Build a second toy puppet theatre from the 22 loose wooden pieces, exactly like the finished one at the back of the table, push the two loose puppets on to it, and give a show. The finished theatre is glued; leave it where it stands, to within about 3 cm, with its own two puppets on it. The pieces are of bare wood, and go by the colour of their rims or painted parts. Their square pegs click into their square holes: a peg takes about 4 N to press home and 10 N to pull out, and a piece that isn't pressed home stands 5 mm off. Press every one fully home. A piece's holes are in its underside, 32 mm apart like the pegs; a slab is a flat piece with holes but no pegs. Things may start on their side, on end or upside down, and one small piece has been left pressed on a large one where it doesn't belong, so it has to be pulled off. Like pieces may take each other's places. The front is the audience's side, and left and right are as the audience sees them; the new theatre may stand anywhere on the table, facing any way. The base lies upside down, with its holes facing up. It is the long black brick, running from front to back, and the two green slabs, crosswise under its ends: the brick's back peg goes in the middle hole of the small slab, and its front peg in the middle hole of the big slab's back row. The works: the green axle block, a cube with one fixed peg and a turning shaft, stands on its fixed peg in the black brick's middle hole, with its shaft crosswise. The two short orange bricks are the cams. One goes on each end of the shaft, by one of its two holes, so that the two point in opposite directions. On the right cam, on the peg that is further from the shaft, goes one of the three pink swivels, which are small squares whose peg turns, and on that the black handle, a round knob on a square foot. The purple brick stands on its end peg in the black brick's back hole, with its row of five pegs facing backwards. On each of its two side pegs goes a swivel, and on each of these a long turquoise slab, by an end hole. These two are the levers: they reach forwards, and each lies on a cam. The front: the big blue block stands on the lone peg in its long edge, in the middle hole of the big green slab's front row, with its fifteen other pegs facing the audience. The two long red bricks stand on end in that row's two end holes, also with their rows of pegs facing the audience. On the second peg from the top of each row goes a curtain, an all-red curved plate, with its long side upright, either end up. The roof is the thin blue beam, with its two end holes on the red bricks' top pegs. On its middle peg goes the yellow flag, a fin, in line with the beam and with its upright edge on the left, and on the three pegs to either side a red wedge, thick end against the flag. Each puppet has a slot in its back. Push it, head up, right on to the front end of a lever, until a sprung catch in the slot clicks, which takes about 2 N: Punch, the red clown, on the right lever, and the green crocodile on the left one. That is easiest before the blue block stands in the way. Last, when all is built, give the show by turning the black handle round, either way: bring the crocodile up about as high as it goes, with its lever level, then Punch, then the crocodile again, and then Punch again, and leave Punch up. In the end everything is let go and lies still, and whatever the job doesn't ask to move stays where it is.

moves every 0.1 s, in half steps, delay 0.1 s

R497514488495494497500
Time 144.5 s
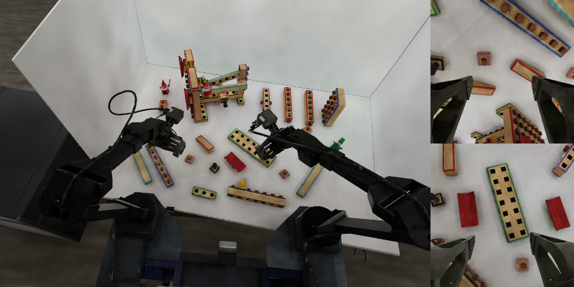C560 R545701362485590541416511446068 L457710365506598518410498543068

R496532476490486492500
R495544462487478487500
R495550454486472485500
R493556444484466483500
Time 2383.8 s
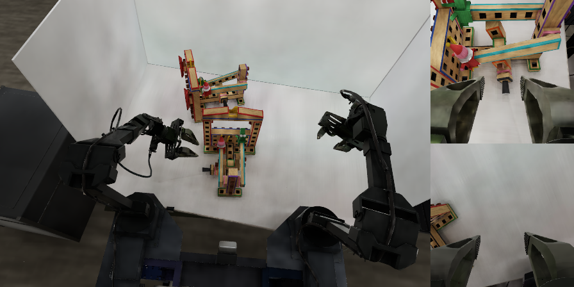C560 R592684356493598519418484554055 L484705359573568495494499400041

R518508490498494492500 L498536499498494499500
R516508490498494492500 L497534497496494499500
R516508488498494492500 L497536495496494501500
R518508488498494492500 L496540493494496501500
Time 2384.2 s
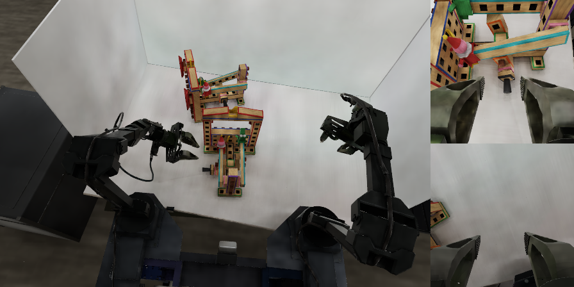C560 R595685353496598519415487551055 L484710359574567497496500400041

R519510485496492491500 L498542492494496501500
R517510486496492493500 L496542493494496501500
R520510487496494493500 L495542489496496501500
R520510487496494493500 L495542489
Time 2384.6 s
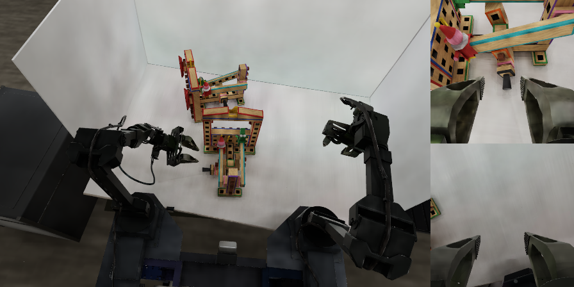C560 R597685350500598518412491546055 L483716359574567498497500400041

R516508490498494492500 L496536491497496503500
R514508491496494493500 L495536487493496504500
R513508493497496495500 L496538484493498504500
R513508493497496495500 L496540482495498503500
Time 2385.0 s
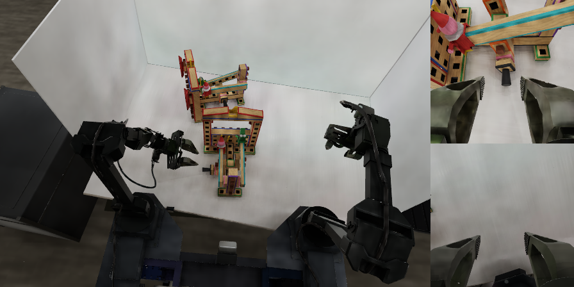C560 R599686348503598518410495543055 L483721358573568498497500400041

R513508493497496495500 L496540482495498503500
R511506493497496495500 L497536480493498506500
R509508494497496497500 L497532480495500503500
R509508494 L497530480495500503500
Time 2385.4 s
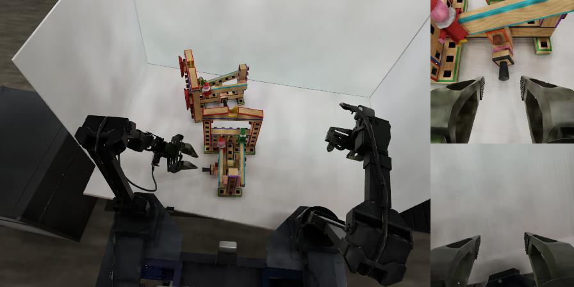C560 R600686347505598517408498540055 L482727357572570498498499400041

R509508496497498497500 L499530478495500503500
R509508496 L500526482495498503500
R507508496 L499526480495500503500
R506508499 L502518481494500501500
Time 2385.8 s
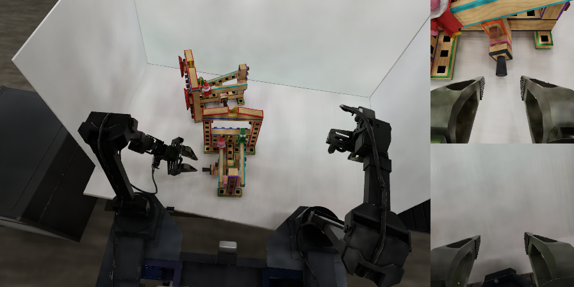C560 R601686345506598517408499539055 L481730356571571498498499400041

R504508501 L503516485494500501500
R504506501 L507516486
R505504503 L507518484
R504506501 L509518484
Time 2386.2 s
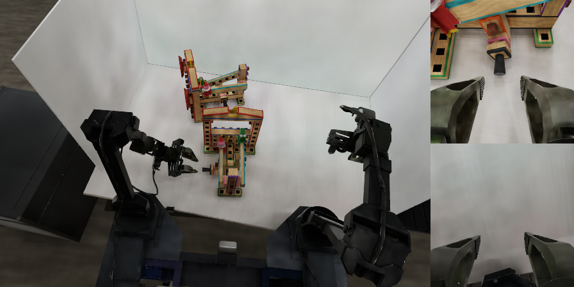C560 R601687345506598517408499539055 L482732356571571498498499400041

R504506501 L507516484
R504506501 L507516484
R505506503 L506516482495500503500
R505504503 L507516486495500503500
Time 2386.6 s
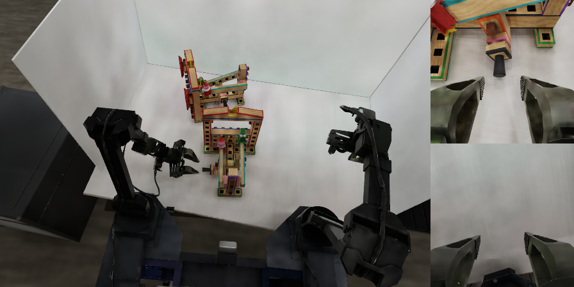C560 R601687345506598517408499539055 L483734355571571498498499400041

R504506501 L506518482495500503500
R503506503 L507518484
R504506501 L507516486
R502506501 L507514486
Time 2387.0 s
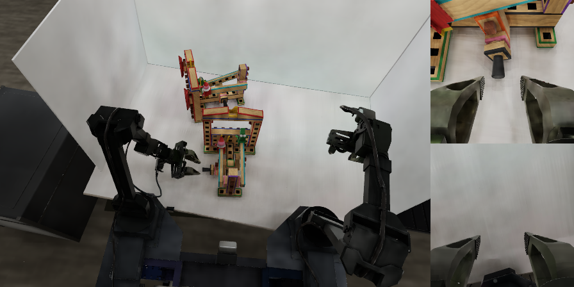C560 R601687345506598517408499539055 L484735355570571498498499400041

R502508501 L505514485
R504504501 L501512485
R504506501 L501508485
R504506501 L501508485
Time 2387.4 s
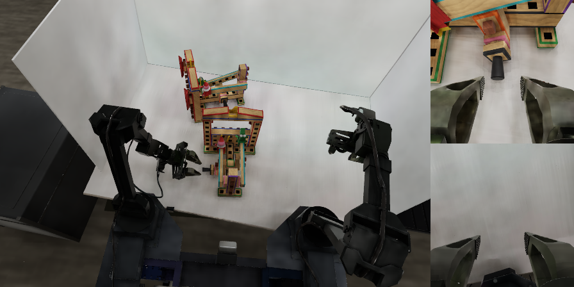C560 R601687345506598517408499539055 L485736355570571498498499400041

R503506503 L499508486
R502506501 L500508484
R504504501 L499508486
R503506503 L501508485
R504506501 L501508485
R504504501 L501506487
R503506503 L501506485
R503504503 L499506488
R503504503 L501506487
R505504503 L501506485
R504506501 L499506486
R503506503 L500506490
R504506501 L501506485
R504506501 L501506485
R503506503 L501506485
R504506501 L499506488
R505506503 L499508486
R502506501 L499506486
R502506501 L499506488
R504506501 L499506486
R505504503 L501506485
R503506503 L499506488
R503506503 L504508491
R503506503 L509512494
R502506501 L514512497498498499500
R503506503 L515510503
R504506501 L513510503
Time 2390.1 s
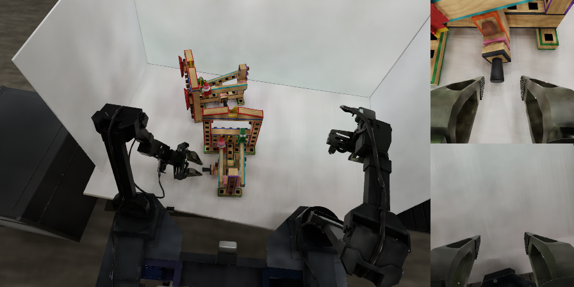C560 R601687345506598517408499539055 L486737355570571498499498400041

R504506501 L509508502
R505504503 L508510498
R503504503 L508512498
R502506501 L511512495
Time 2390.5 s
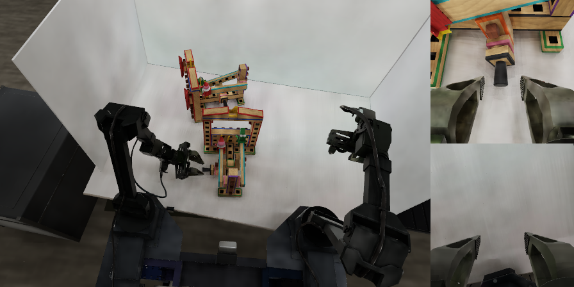C560 R601687345506598517408499539055 L488738356571571498499498400041

R503506503 L509512494
R503506503 L509514494
R504506501 L509514496
R504506501 L509514494
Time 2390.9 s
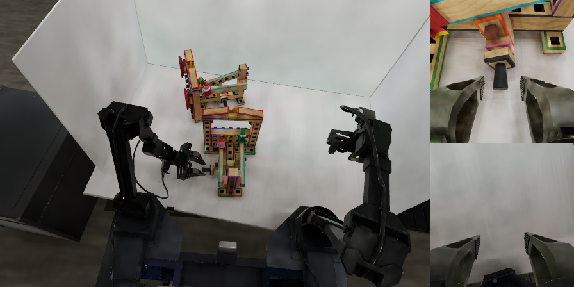C560 R601687345506598517408499539055 L489740356571571498499498400041

R503506503 L507512494
R505504503 L509512494
R504506501 L509514494
R504506501 L507514494
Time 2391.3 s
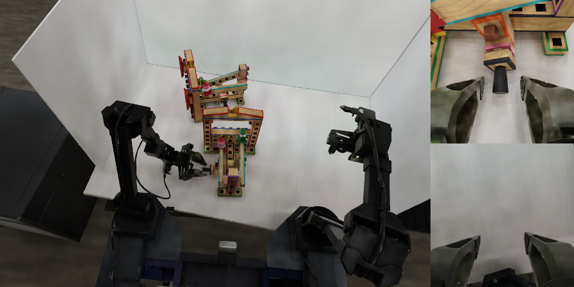C560 R601687345506598517408499539055 L490741356571571498499498400041

R503504503 L505510495
R505506503 L503508497
R504506501 L501508494
R503504503 L501506494
